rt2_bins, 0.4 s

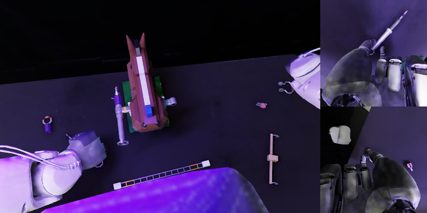R 546 -511 41, -13 -55 -82, -97 24 0, 0, tips -41 -89 187, -40 -96 192, -27 -77 97, -7 -80 92, 12 -87 82. L 406 198 18, 32 29 -90, 68 -73 0, 23, tips -46 75 188, -44 111 193, -27 81 96, -7 82 90, 12 88 79. Camera 173 13 798, 42 -6 -91, -13 -99 0

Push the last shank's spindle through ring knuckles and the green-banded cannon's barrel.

0 128 128 128 128 128 128 255 128 128 128 128 128 128 128 128 128 128 128 128 128 128 128 128 128 124 128 128 128 185 128 128 128 128 128 128 128 128 128 128 128 128 128 128 128
